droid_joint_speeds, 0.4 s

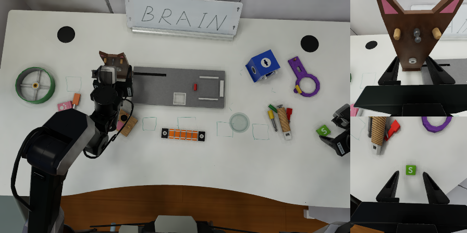R joints -31 117 -52 10 27 -65, 319 -444 52, 34 25 -91, 61 -80 0, 64. L joints -22 134 -42 -74 20 -6, 480 192 83, 92 -3 -39, -4 -100 0, 68. Camera 195 14 951, 17 1 -99, 3 -100 0

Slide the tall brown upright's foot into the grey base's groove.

[0.00, 0.00, 0.00, 0.00, 0.00, 0.00, 0.34, -0.04, 0.02, -0.03, -0.01, 0.05, -0.02, 0.73]
